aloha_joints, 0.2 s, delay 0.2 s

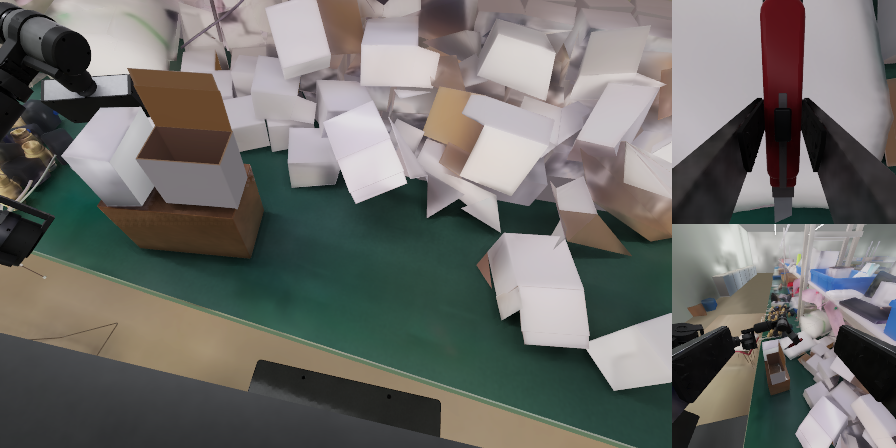R joints 36 77 159 65 3 39 -60, 454 62 581, 16 95 -27, 99 -17 0, 86. L joints 23 58 -48 -60 -42 88 -32, 637 588 57, 38 13 -92, 34 -94 0, 28. Torso joints 503. Base. Head 12 58. Camera 150 17 562, 54 10 -84, 20 -98 1
[0.395, 1.010, -0.829, -1.041, -0.730, 1.530, -0.551, 0.32, 0.623, 1.345, 2.783, 1.136, 0.047, 0.676, -1.042, 1.00, 0.503, 0.000, 0.000, 0.000, 0.209, 1.013]

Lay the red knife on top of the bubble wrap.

[0.401, 1.009, -0.830, -1.045, -0.728, 1.527, -0.554, 0.20, 0.623, 1.345, 2.783, 1.136, 0.047, 0.676, -1.042, 1.00, 0.503, 0.000, 0.000, 0.000, 0.206, 1.012]
